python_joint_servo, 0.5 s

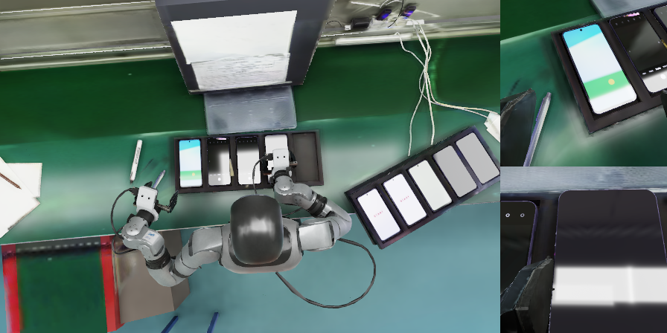R joints -16 -31 40 -33 64 32 -68, 267 -84 43, 79 2 -61, 3 -100 1, 76. L joints 20 40 73 -49 -16 73 -81, 162 277 164, 74 -34 -58, -37 -92 6, 80. Camera 40 26 1257, 15 -1 -99, -7 -100 0
right.servo_j([-0.287, -0.533, 0.702, -0.573, 1.109, 0.550, -1.182])
right.gripper.move(0.076)
left.servo_j([0.356, 0.693, 1.269, -0.850, -0.282, 1.281, -1.416])
left.gripper.move(0.080)

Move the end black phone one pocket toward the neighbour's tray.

right.servo_j([-0.291, -0.533, 0.697, -0.588, 1.099, 0.547, -1.195])
right.gripper.move(0.062)
